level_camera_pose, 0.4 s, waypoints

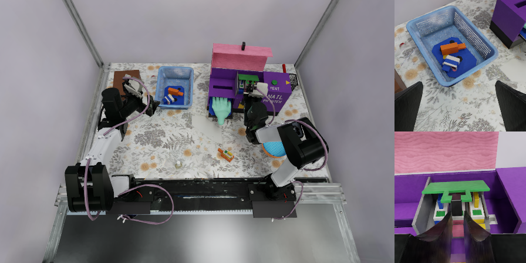R 253 745 624, 10 -14 98, 99 4 -10, 12. L -188 729 552, 54 21 82, 84 0 -55, 92. Camera 940, 2 88 47, 100 -2 0
R563686406510486598599504490012 L453682388554521582584500445092

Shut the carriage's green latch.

R563686406510486599599504490027 L453682388554521582583500445092
